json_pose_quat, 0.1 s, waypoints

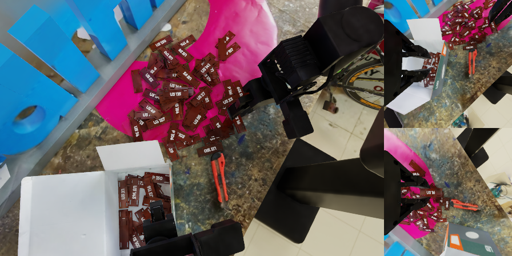R 292 89 94, 18 25 -95, 59 75 31, 27. L 322 418 161, 24 -7 -97, -67 71 -22, 33. Camera 305 315 753, 10 -18 -98, -85 -53 1
{"right": {"position": [0.292, 0.089, 0.094], "rotation": [0.048, 0.322, 0.934, 0.148], "gripper": 0.027}, "left": {"position": [0.322, 0.418, 0.161], "rotation": [0.102, -0.371, 0.920, -0.076], "gripper": 0.033}}

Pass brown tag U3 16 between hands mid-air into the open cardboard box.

{"right": {"position": [0.309, 0.108, 0.124], "rotation": [0.051, 0.192, 0.951, 0.239], "gripper": 0.000}, "left": {"position": [0.316, 0.373, 0.209], "rotation": [0.102, -0.312, 0.934, -0.141], "gripper": 0.032}}
